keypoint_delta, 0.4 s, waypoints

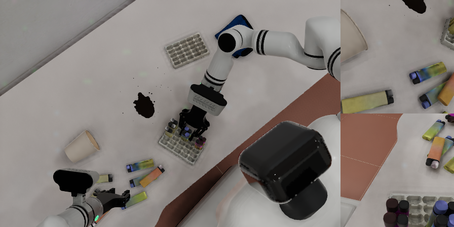R 51 1182 252, -33 76 -55, -86 0 51, 26. L -138 1120 74, 32 89 33, 95 -28 -15, 36. Camera 1203, 0 97 26, 100 0 0

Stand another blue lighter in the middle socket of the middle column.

R500500500504500498496500503 L488500496481525436497502499
